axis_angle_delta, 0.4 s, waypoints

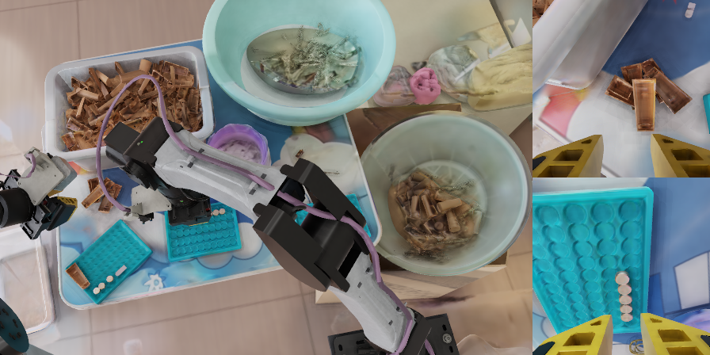R 292 57 54, 1 -12 -99, 100 0 1, 18. L 350 287 68, 39 -48 -78, -83 -55 -7, 31. Camera -1 -12 857, 38 -7 -92, -18 -98 0

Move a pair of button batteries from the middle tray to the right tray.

right position: 0.0 0.3 -0.4; rotation: 0.76 0.44 -0.48 0.8; gripper: 1.8
left position: -1.1 -0.7 -0.5; rotation: -0.82 0.58 -0.05 4.8; gripper: 3.1
